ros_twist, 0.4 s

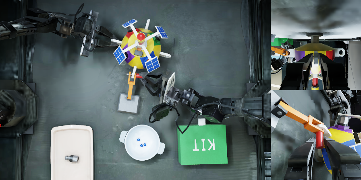R 108 -11 68, 44 86 -26, 54 -2 84, 13. L 230 84 62, -21 -93 -29, 97 -23 0, 8. Camera -2 2 907, 8 1 -100, 0 -100 -1

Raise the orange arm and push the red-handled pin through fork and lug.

right_twist: {linear: {x: -0.001, y: 0.004, z: -0.004}, angular: {x: 0.01, y: -0.01, z: 0.00}}
right_gripper: {position: 0.028}
left_twist: {linear: {x: -0.001, y: 0.000, z: 0.000}, angular: {x: 0.00, y: 0.00, z: -0.01}}
left_gripper: {position: 0.000}
